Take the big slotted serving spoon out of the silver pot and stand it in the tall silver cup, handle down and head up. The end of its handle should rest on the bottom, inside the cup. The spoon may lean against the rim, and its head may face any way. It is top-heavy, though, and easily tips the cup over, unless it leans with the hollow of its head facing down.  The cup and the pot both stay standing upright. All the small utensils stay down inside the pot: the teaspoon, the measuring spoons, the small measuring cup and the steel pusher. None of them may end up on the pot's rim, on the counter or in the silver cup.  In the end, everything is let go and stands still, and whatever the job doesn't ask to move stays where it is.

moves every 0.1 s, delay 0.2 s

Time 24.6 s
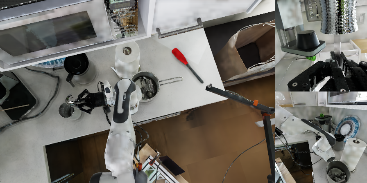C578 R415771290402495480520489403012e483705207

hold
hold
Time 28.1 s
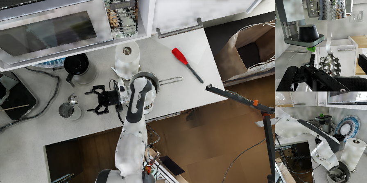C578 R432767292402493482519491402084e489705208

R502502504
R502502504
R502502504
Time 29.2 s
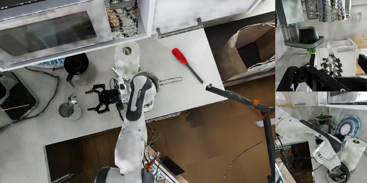C578 R433768293402495480521489403084e488706209

hold
hold
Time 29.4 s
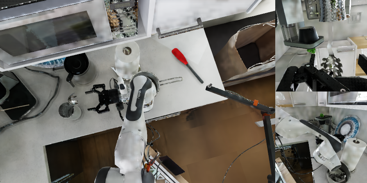C578 R433768293402495480521489403084e488706209

hold
hold
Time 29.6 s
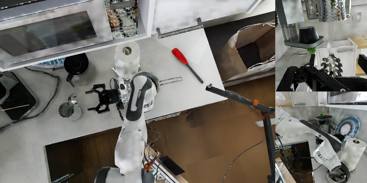C578 R433768293402495480521489403084e488706209

hold
hold
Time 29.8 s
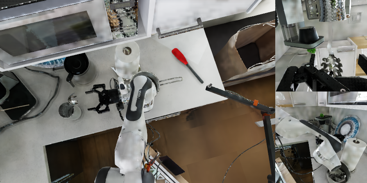C578 R433768293402495480521489403084e488706209

hold
hold
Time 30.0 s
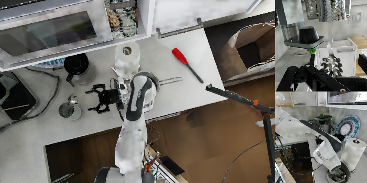C578 R433768293402495480521489403084e488706209

hold
hold
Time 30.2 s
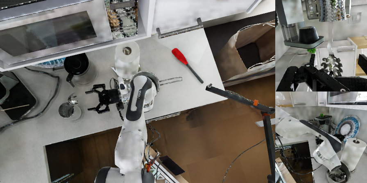C578 R433768293402495480521489403084e488706209

hold
hold
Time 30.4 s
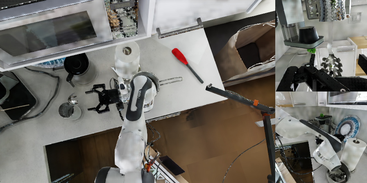C578 R433767293402495480521490403084e488706209

done
